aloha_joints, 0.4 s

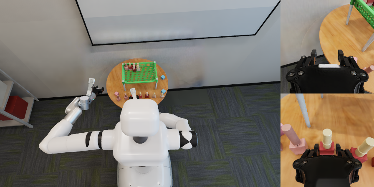R joints 35 8 -75 -78 61 13 -53, 487 67 35, 79 19 -59, 24 -97 1, 39. L joints 4 73 15 -109 -69 20 9, 493 334 185, 81 -19 -56, -23 -97 0, 43. Camera -194 -13 1340, 48 1 -88, -1 -100 -2
[0.073, 1.268, 0.254, -1.899, -1.212, 0.345, 0.163, 0.60, 0.610, 0.145, -1.310, -1.368, 1.067, 0.229, -0.918, 0.55]

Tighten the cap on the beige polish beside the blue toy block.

[-0.019, 1.132, 0.352, -2.001, -1.139, 0.432, 0.291, 0.60, 0.639, 0.222, -1.249, -1.614, 1.180, 0.410, -1.025, 0.53]
